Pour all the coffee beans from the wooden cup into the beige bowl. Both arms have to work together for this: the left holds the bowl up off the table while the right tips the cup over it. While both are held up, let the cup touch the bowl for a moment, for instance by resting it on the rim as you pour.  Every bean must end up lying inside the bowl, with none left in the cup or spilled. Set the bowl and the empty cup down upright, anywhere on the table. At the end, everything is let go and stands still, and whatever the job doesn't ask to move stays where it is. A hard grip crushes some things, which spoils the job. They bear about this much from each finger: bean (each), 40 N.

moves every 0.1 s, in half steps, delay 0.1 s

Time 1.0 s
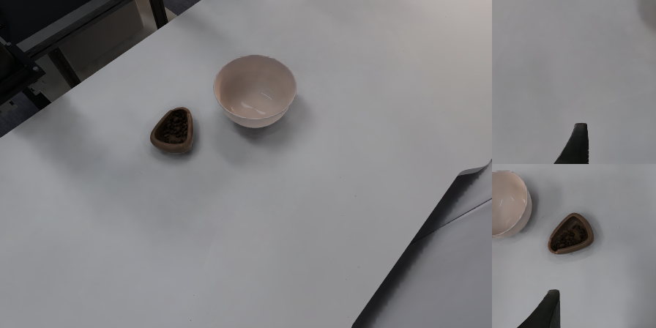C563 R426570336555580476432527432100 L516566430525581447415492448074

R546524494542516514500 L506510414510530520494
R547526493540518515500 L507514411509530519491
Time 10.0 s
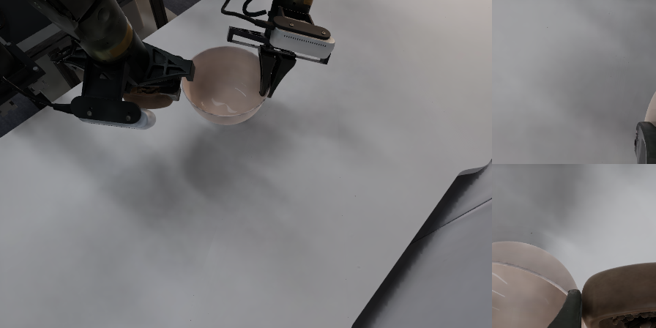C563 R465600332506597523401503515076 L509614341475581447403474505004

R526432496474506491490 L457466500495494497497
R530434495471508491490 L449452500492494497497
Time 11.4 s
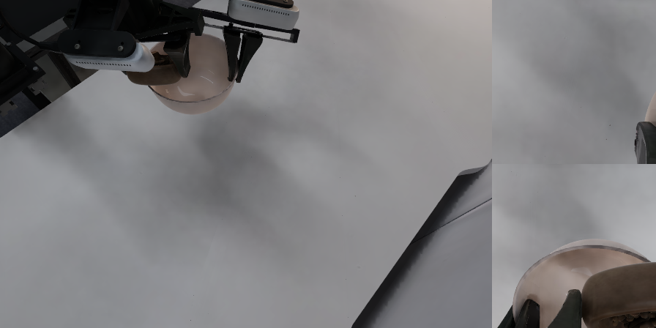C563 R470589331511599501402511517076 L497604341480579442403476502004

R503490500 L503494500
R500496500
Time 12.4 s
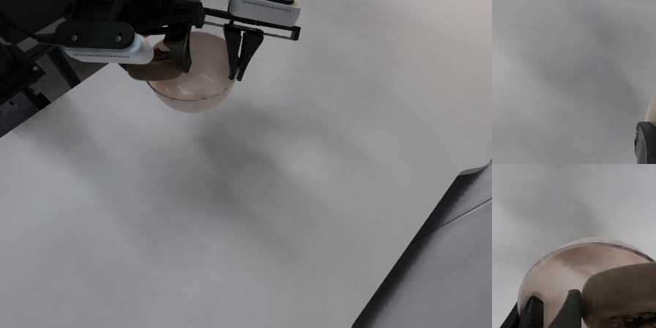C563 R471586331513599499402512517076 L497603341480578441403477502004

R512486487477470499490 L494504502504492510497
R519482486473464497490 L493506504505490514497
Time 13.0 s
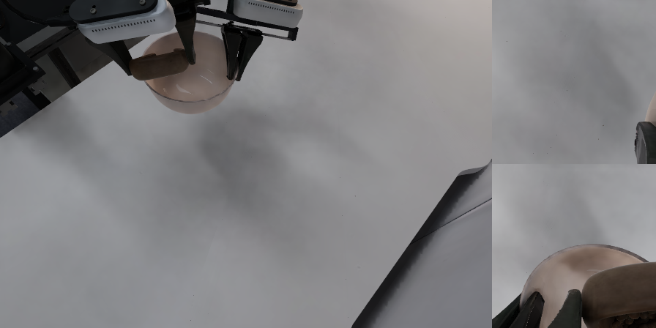C563 R474583329515598484402514488076 L497603341479578441405471495004

R533490498475458487490 L504506502504490510497
R530494503475458487490 L507504502502492509497
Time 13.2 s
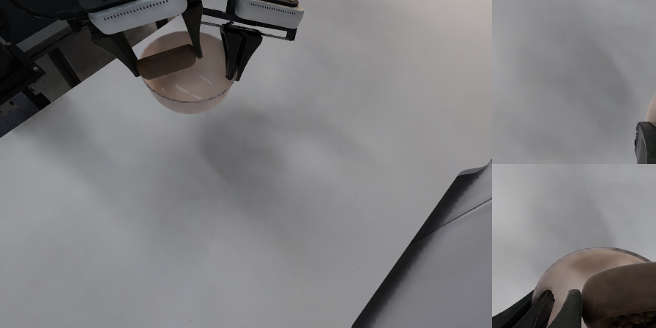C563 R476582329521596480404516477076 L496603341479578441405468492004

R528494504475456487490 L508502500501496504497
R527492506475456484490 L507498499
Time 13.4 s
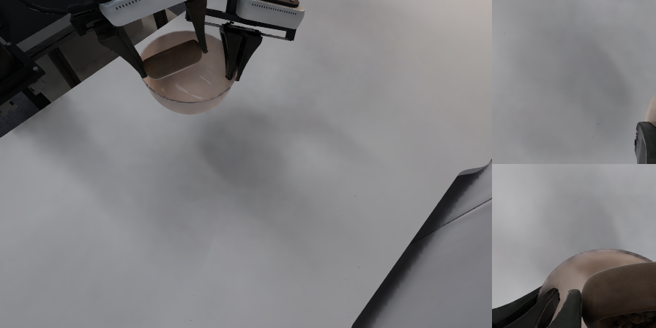C563 R478581329526594476408517465076 L496603341479578441406467491004

R525492507477456483490 L509496498499498501497
R524490506477458480490 L509494498497500500497
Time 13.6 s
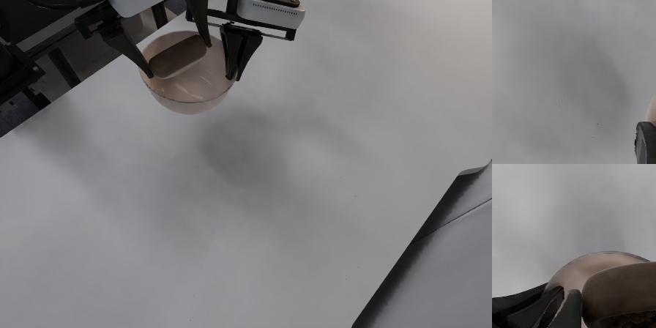C563 R479581329531592474412518457076 L496603341479578441406467490004

R524488506479458479490 L510490496496500498497
R521486505479458476490 L512486495495502497497
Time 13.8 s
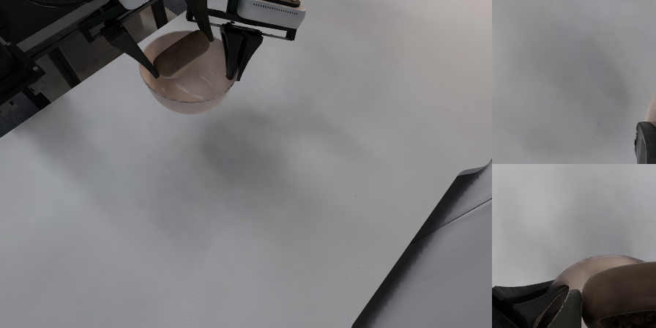C563 R481580330540587473420519444076 L496603341479578441406467491004

R519484507479458476490 L512486495496502496497
R517484507479460473490 L512486495496502496497
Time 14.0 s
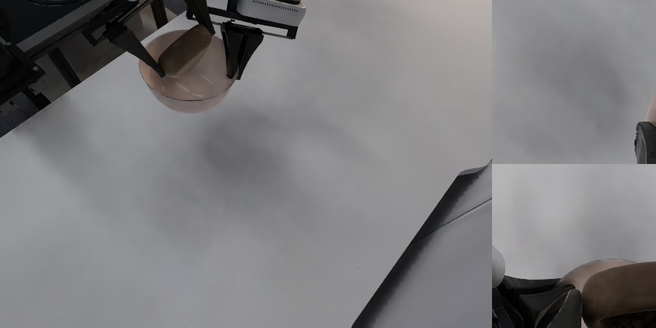C563 R482579330548583473428520434076 L497602341479577440406468492004

R515482505480462472490 L510484494495504494497
R511480503482466468490 L509480492492506494497
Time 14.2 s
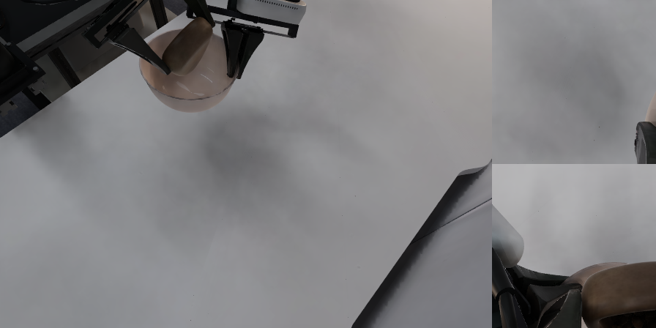C563 R483578331556578474437522426076 L497602341479577440405469493004

R510480502482466465490 L508480491492506494497
R505480506482468462490 L508478491493506495497
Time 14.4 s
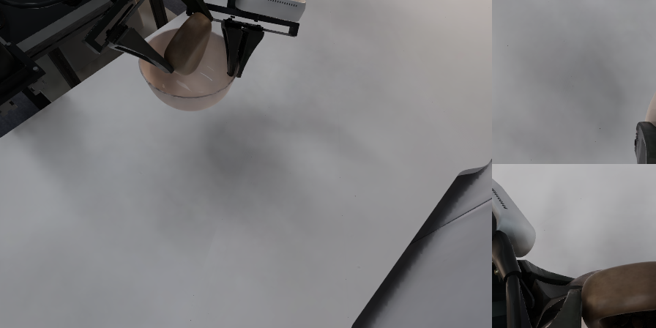C563 R483577331563574476443523421076 L497601341479577439405470494004

R501478507484470461490 L509478489495504497497
R495480512485470459490 L510478491
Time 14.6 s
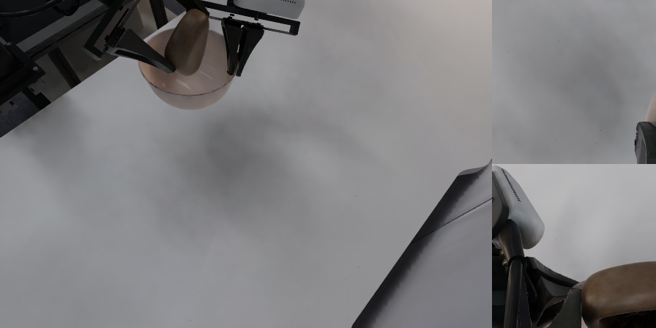C563 R483576331573565479455524414076 L497600340479576438404472497004

R489480515488472457490 L513480494497504500497
R485484519485474457490 L511484498500506503497
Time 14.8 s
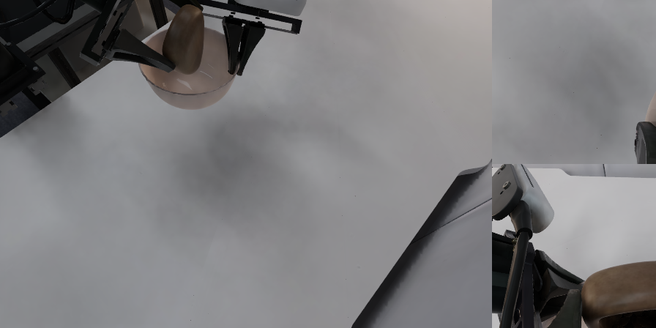C563 R482575332581556483464525410076 L498598339480575437404472497004

R483484517484478455490 L508486500501508501497
R482484513484482455490 L501484501503510500497
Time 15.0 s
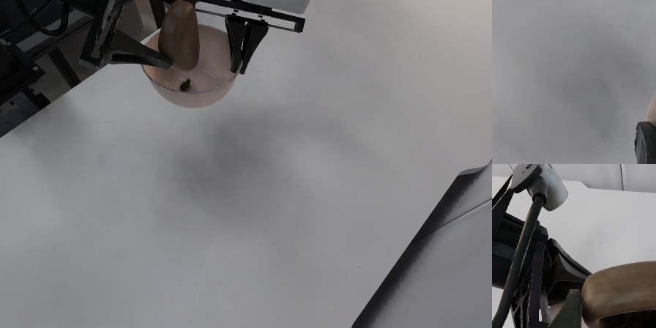C563 R480575334587547488473525407076 L499597339479575438404472498004

R481482512484484455490 L497482503503512500497
R475480514485486457490 L497478503501512499497
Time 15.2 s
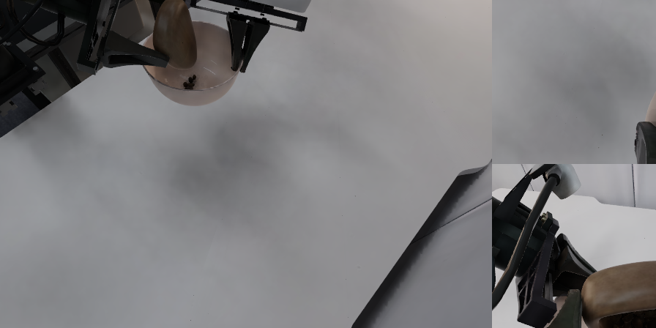C563 R478574335593537491481524405076 L499597339478576439404472501004

R471484512487488458490 L497474503501512499497
R470488511488492465490 L505472503500508500497
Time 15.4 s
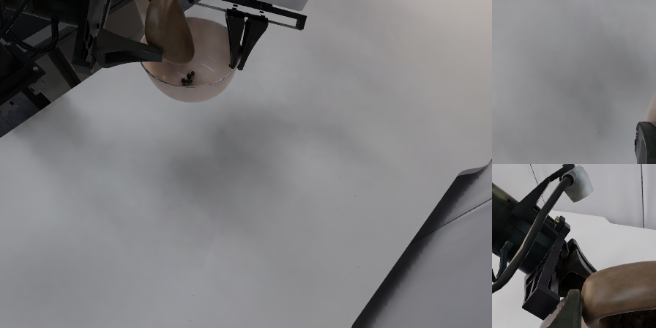C563 R477573336596528493486523404076 L498596340476576440404472503004

R471488510489496470490 L514470506500506500497
R483488505493498480490 L519474510
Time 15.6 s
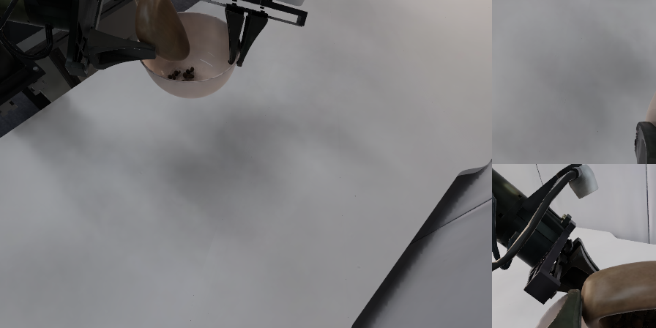C563 R474573337598519495491521403076 L498594340475576440404473506004

R492492500495500488490 L522478510
R497496497 L521482508
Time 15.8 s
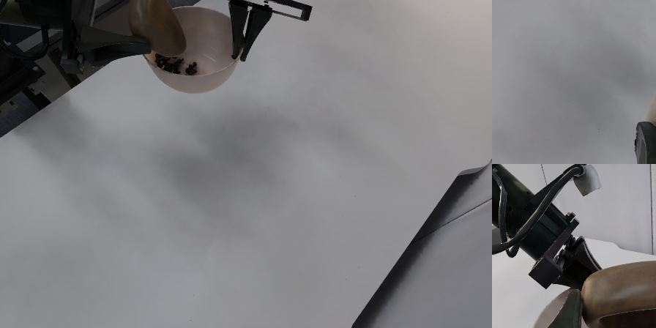C563 R472572338599512496493519402076 L499592341475576440404473506004

L517484507
R497502497 L514484506
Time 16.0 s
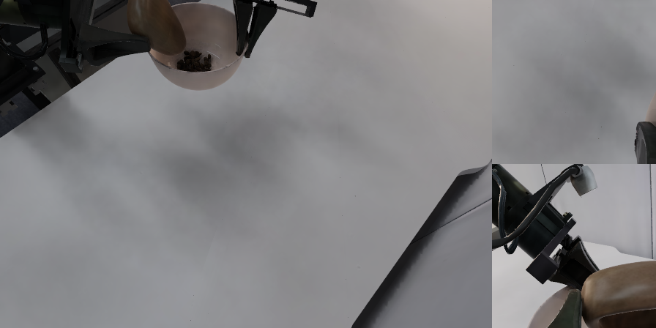C563 R472571338599511496494518402076 L501591341475576441404473506004

R499502496 L514484506
R499500496 L517484507
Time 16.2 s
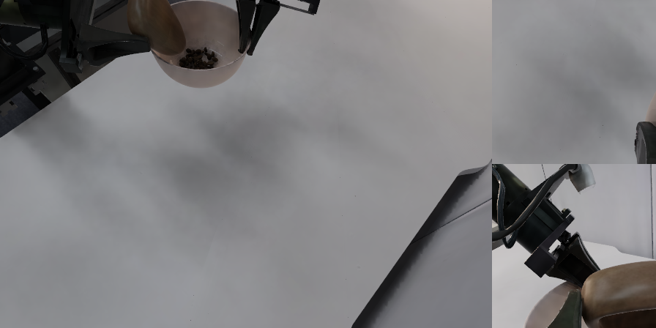C563 R472571338599511496494518402076 L502590342475576441404473506004

R499500496 L512486505
R499502496 L510488502
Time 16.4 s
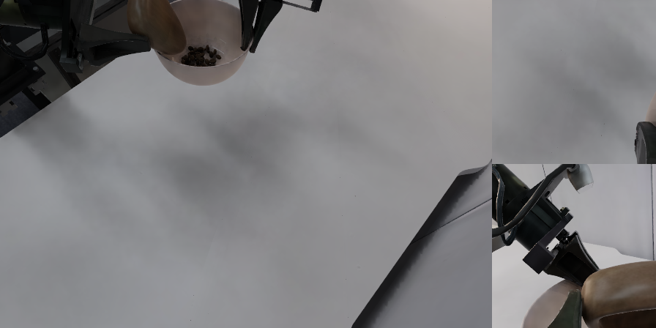C563 R472571338599510496494518402076 L502590342475576441404473506004

R499504496 L507490502
R499504496 L507490502
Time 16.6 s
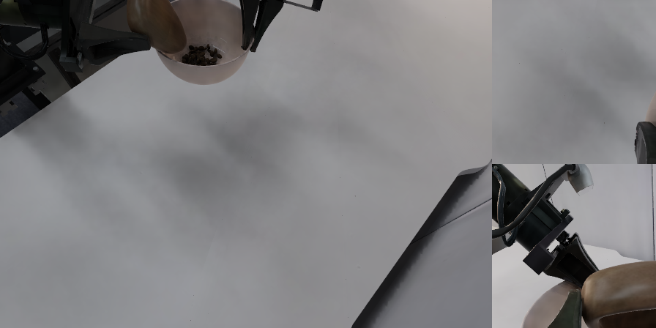C563 R472571338600509496495518402076 L503590343475576441404473506004

R499504496 L507490502
R499504496 L507490502
R499504496 L508490500
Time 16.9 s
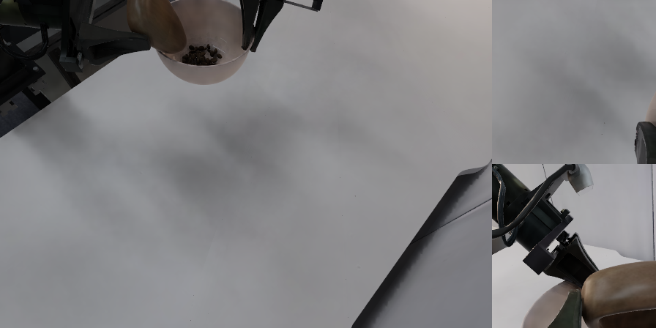C563 R472571338600509496495518402076 L503590343475576441404473506004

R499506496 L507492499
R499506496 L506494500
